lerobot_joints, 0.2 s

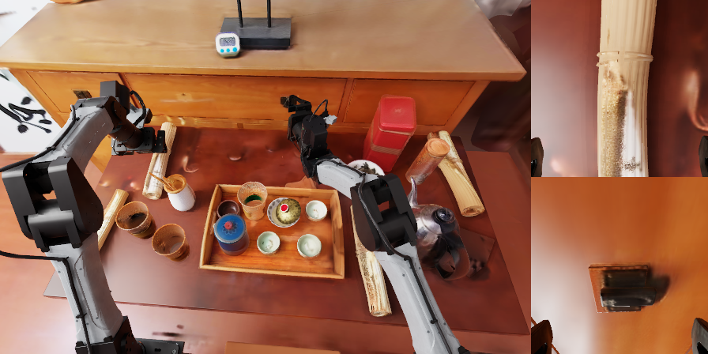R joints 24 158 121 36 7 90, 681 -26 96, 96 30 -2, -2 -1 -100, 84. L joints 11 130 115 -56 2 5, 516 403 73, 34 3 -94, 9 -100 1, 97. Camera 13 -1 698, 56 6 -83, 6 -100 -3
{"right_j1.pos": 24.3, "right_j2.pos": 158.3, "right_j3.pos": 121.2, "right_j4.pos": 35.6, "right_j5.pos": 7.0, "right_j6.pos": 90.1, "right_grip.pos": 85, "left_j1.pos": 11.0, "left_j2.pos": 130.0, "left_j3.pos": 115.3, "left_j4.pos": -55.5, "left_j5.pos": 2.2, "left_j6.pos": 5.3, "left_grip.pos": 99}

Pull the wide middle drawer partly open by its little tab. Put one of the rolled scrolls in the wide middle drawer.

{"right_j1.pos": 24.1, "right_j2.pos": 161.6, "right_j3.pos": 126.7, "right_j4.pos": 33.5, "right_j5.pos": 6.9, "right_j6.pos": 90.0, "right_grip.pos": 86, "left_j1.pos": 10.8, "left_j2.pos": 133.6, "left_j3.pos": 113.9, "left_j4.pos": -51.6, "left_j5.pos": 2.6, "left_j6.pos": 6.5, "left_grip.pos": 99}
